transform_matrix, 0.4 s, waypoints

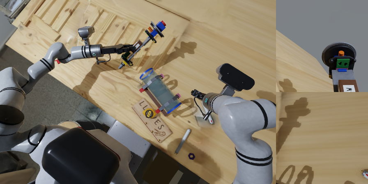R 416 -204 161, 25 14 -96, 0 -99 -14, 32. L 451 150 193, 60 -80 -3, -53 -43 73, 30. Camera 228 -95 763, 11 19 -97, 54 -84 -10
right matrix: 0.969 0.000 0.247 0.416 -0.035 -0.990 0.136 -0.204 0.244 -0.141 -0.959 0.161; gripper: 0.032
left matrix: 0.601 -0.533 0.596 0.451 0.417 -0.427 -0.802 0.150 0.682 0.731 -0.035 0.193; gripper: 0.030

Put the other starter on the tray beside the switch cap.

right matrix: 0.992 0.082 0.094 0.368 0.086 -0.996 -0.036 -0.349 0.090 0.044 -0.995 0.098; gripper: 0.031
left matrix: 0.601 -0.532 0.597 0.451 0.417 -0.428 -0.802 0.150 0.682 0.731 -0.036 0.193; gripper: 0.000
